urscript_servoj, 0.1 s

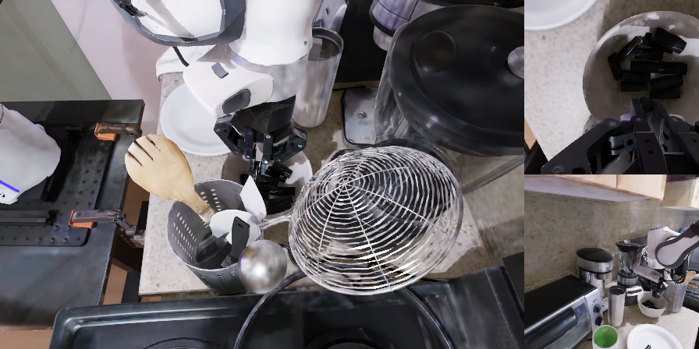R joints -5 6 -4 -133 -10 135 99, 494 -92 118, -7 -9 -99, 98 -20 -5, 14. Camera 498 -343 546, 0 48 -88, 100 -2 -1
servoj([-0.0845, 0.1007, -0.0626, -2.3188, -0.1669, 2.3535, 1.7328])
rq_move(214)

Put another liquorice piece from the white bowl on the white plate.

servoj([-0.0839, 0.0858, -0.0545, -2.3133, -0.1231, 2.3154, 1.6966])
rq_move(254)
